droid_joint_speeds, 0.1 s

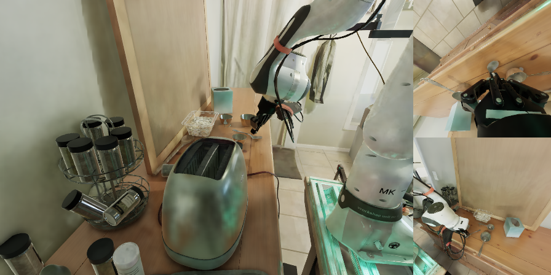R joints -30 -5 -14 -158 34 173 -47, 321 -338 41, 32 -17 -93, 50 87 1, 10. Camera 271 510 419, 27 -85 -44, -95 -30 -2

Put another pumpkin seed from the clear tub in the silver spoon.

[-0.02, 0.01, 0.03, 0.00, 0.03, 0.00, -0.03, 1.00]
